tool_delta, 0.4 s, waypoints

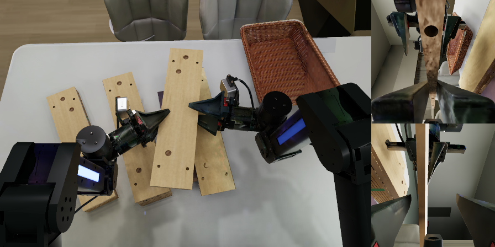R 17 592 280, -99 0 14, 0 -100 0, 63. L -49 607 285, 82 2 57, 0 100 -4, 8. Camera 800, 0 92 39, 100 0 0

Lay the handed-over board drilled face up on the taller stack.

R501496499501500502512 L500493501502501502492
